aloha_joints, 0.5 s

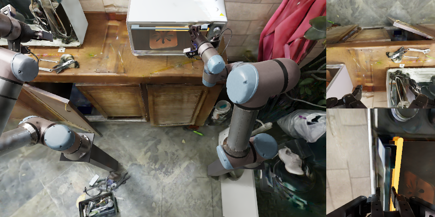R joints 106 -67 120 -222 -85 -86, 609 -131 289, 91 37 -20, -21 -1 -98, 25. L joints 72 -127 111 -104 -81 -14, 377 538 441, 52 0 -85, 1 100 1, 88. Camera -221 -18 1122, 39 2 -92, 4 -100 0
[1.261, -2.216, 1.938, -1.808, -1.409, -0.250, 1.00, 1.857, -1.162, 2.100, -3.877, -1.479, -1.505, 0.28]

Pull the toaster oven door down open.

[1.261, -2.216, 1.938, -1.808, -1.409, -0.250, 1.00, 1.856, -1.164, 2.103, -3.878, -1.479, -1.505, 0.00]
